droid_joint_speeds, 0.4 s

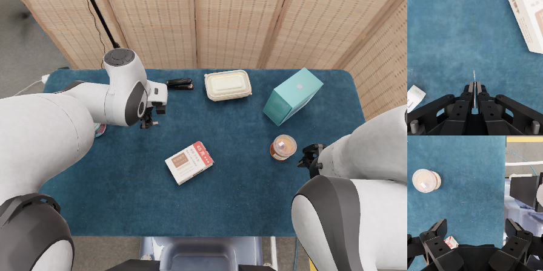R joints 1 -41 -1 -154 0 113 45, 330 -244 311, 0 0 -100, -100 -1 0, 85. L joints -8 20 3 -121 -1 140 36, 570 204 111, -2 1 -100, -99 -10 2, 3. Camera 227 -6 843, 38 1 -93, 5 -100 0

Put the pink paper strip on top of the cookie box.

[0.00, 0.00, 0.00, 0.00, 0.00, 0.00, 0.00, 0.00, -0.31, -0.14, -0.14, -0.28, 0.07, 0.14, -0.50, 1.00]
